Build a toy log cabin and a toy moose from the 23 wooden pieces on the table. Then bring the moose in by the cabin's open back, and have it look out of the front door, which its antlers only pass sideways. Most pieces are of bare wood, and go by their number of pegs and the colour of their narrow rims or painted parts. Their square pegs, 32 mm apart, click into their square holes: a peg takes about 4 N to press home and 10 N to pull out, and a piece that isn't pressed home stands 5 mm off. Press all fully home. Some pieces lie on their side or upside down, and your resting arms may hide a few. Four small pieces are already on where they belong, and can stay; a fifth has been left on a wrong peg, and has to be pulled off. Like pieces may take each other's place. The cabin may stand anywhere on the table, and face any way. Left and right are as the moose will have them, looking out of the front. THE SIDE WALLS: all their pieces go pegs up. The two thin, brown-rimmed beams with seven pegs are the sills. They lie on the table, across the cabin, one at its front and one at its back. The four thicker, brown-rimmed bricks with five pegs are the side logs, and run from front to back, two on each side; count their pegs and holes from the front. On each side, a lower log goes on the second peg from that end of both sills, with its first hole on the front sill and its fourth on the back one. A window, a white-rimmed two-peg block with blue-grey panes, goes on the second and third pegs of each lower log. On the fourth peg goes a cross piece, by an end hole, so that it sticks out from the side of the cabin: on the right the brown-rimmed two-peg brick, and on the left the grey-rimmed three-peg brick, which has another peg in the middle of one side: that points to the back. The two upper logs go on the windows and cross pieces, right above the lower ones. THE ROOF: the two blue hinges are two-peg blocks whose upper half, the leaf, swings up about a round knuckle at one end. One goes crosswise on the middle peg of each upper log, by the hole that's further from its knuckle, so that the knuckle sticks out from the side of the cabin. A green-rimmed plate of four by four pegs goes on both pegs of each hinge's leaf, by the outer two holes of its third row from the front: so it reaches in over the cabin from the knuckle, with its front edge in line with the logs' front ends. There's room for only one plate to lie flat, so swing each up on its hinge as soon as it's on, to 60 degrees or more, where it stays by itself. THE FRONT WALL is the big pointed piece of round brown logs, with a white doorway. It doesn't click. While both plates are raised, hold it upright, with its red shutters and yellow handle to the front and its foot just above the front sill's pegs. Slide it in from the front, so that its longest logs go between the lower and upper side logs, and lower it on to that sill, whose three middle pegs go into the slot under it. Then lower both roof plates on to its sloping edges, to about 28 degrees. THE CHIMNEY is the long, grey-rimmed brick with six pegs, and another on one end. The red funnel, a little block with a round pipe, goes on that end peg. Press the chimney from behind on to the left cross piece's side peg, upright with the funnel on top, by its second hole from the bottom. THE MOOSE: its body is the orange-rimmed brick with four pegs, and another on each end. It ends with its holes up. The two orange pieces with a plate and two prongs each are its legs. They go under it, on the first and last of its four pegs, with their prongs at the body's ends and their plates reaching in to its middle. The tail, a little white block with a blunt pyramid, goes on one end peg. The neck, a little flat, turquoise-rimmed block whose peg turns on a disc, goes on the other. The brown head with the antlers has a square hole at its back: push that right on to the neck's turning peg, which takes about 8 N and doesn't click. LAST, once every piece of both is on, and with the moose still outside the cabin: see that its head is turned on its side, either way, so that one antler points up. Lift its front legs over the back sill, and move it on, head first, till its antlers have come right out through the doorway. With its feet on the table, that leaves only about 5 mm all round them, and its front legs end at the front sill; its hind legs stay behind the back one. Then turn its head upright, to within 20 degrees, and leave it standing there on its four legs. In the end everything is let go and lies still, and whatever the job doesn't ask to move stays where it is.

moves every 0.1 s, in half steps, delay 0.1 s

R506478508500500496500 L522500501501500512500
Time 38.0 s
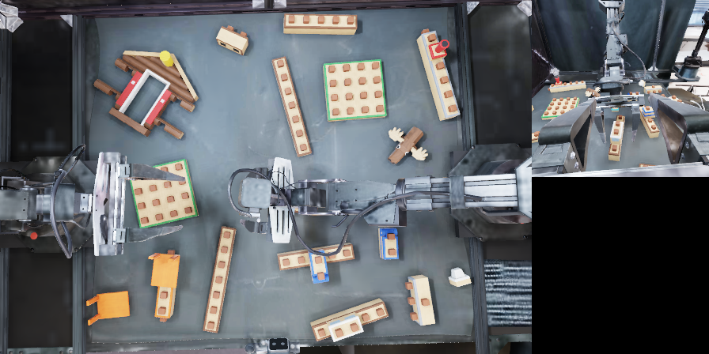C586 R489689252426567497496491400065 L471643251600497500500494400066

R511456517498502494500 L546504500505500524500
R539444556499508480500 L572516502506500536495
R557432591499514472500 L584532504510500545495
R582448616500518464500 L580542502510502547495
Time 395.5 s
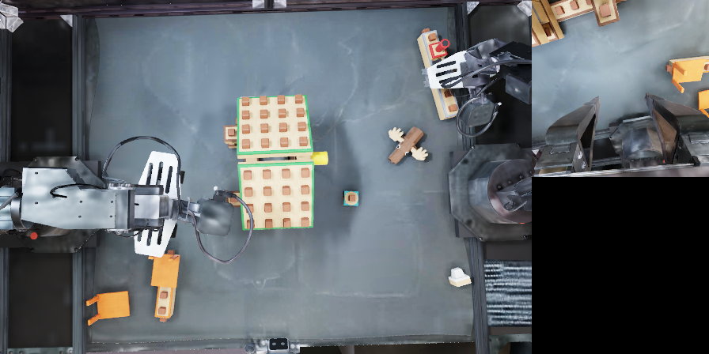C586 R595706322494598520597501524031 L460666252507600505474507404056

R468442468500482500490 L496522496520574491500
R433440443500464500490 L504520494520574493500
R406446411500446500490 L510520495522572495500
R403452395500440500490 L514518491524572495500
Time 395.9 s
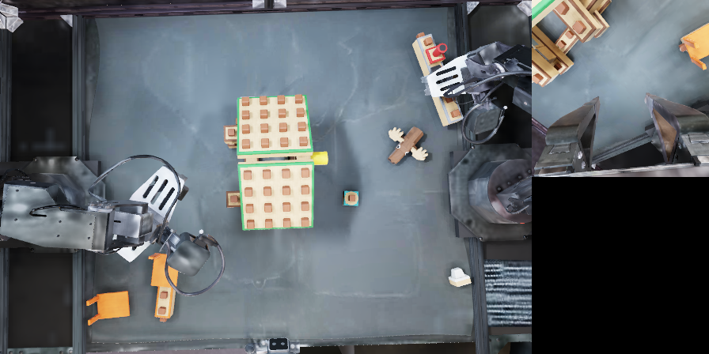C586 R586697313491598519592501540031 L461669252517598512435521427056

R408456383500436500490 L521516487524574495496
R418460374498436498490 L523516485524574495500
R427464368498434498490 L525518481524572497500
R429464366500434498490 L527516479526572497500
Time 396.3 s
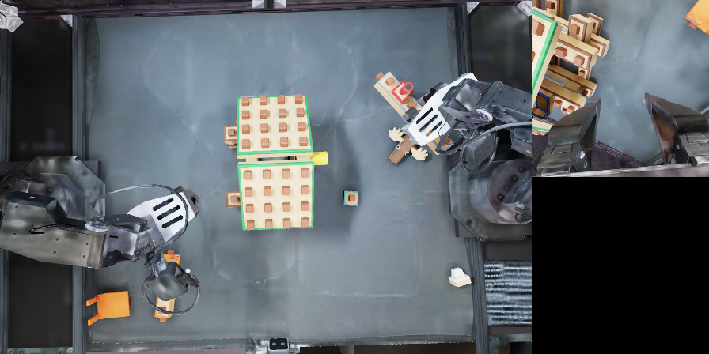C586 R571690291485598513568501573031 L466670249528595516411532468053

R429464366502436500490 L531516474526572497500
R431466364502438500490 L531520472528572499500
R435474363500440500490 L532522468530570500500
R435482363500444500490 L534522464530570500500
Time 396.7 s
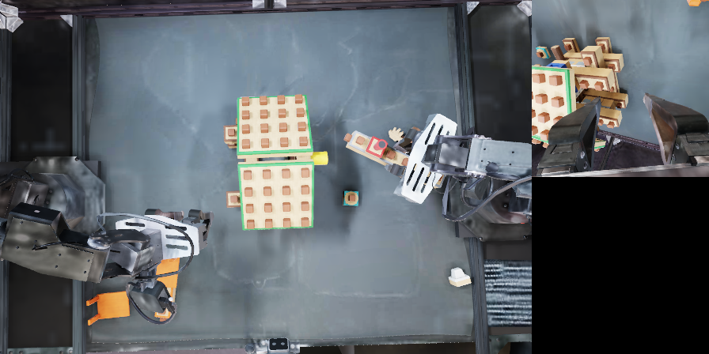C586 R560684266480598507535501594031 L473671245539591517408536515053

R433494358500448500490 L536524458530570502500
R431502358502454500490 L538524456532570502500
R429516360502460500490 L540524452532570500500
R427524362502464500490 L543522444532570500500
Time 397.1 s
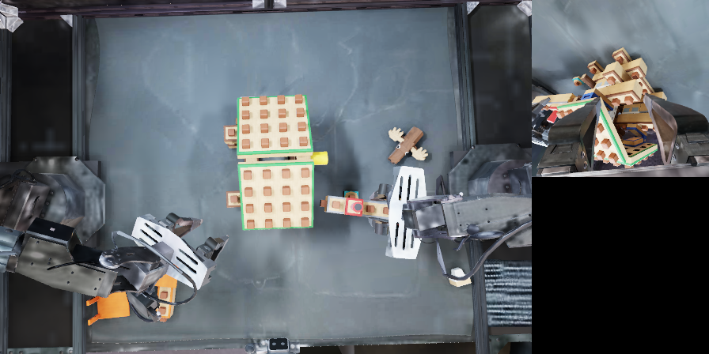C586 R549685241480598501506500600031 L480673237547587516425530560053

R422540372500470502490 L547524440532570500500
R416550378500476502490 L551522433534570498500
R419554402500486502490 L564524425534570498500
R426554424500490502490 L572528418534568498500
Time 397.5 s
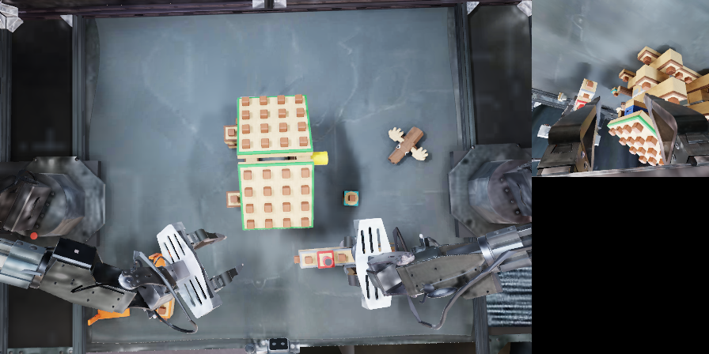C586 R537694220480598498490500600031 L490676226554583511459514590053

R440548451 L578530424528554497500
R450540467 L581528434520540497500
R469534482 L568526455512522499500
R482530491 L556524471506510498500
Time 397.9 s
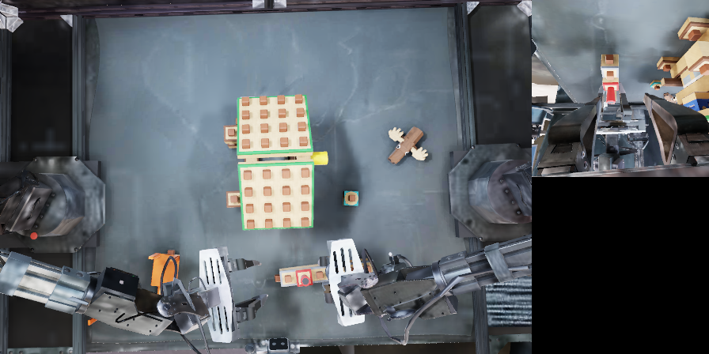C586 R530702214480598498488500599031 L503681214558581507485502599053

R488516495 L537524486
R492506498 L526528497
R496500498 L514518503
R496500498 L508508504
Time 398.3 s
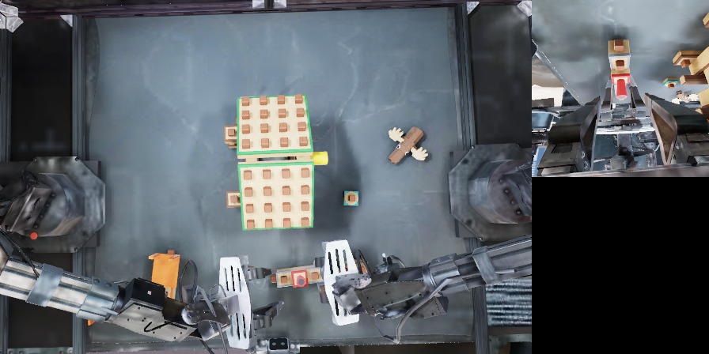C586 R529704213480598497488500599031 L508685212558581507488500599053

L504502506
L502500508
L502500508
R496498498 L501502510
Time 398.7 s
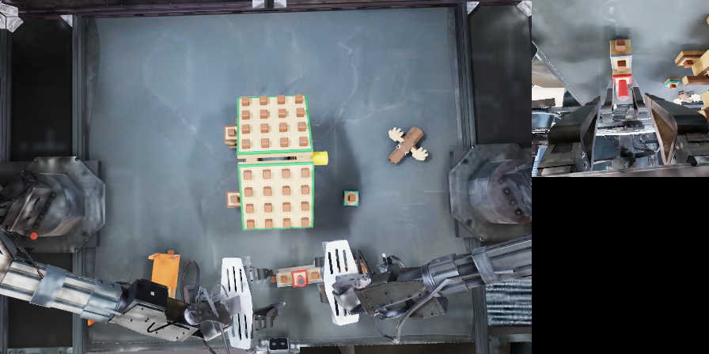C586 R529705213480598498488500599031 L509685212558581507488500599053

R496498500 L502500508
R496496498 L500500506
R496496500
hold
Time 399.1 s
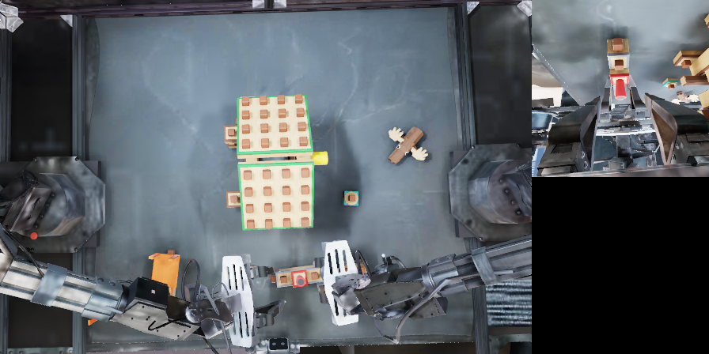C586 R529705213480598498488500599031 L509685212558581507487500599053

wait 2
R502504500
R502510500
R502514500
R506518500
R508516504
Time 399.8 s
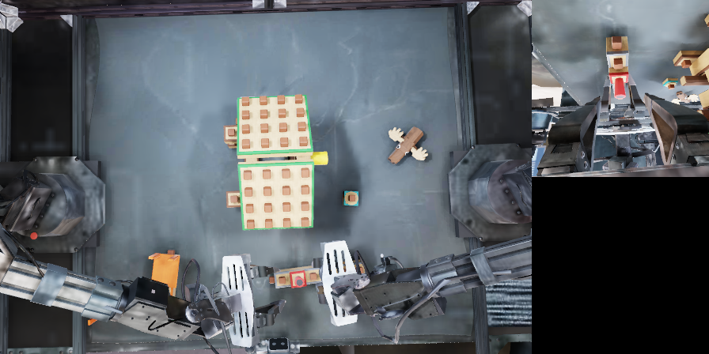C586 R528705213478598497488500599031 L509685213558581507487500599053

R510516504
R510514503
R510512504
R512510507
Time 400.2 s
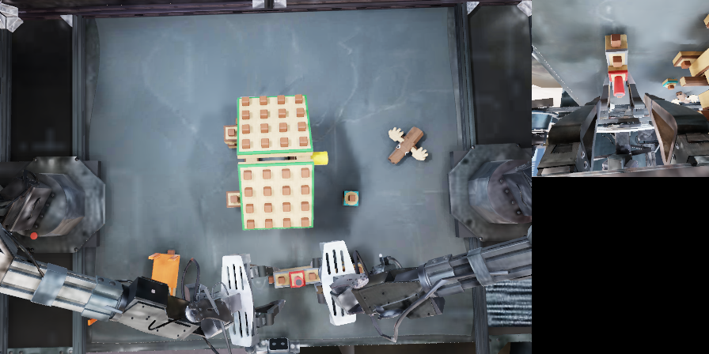C586 R527706212478598497488500599031 L509685213558581507487500599053

R512510507
R510508504
R508506502
R504504502
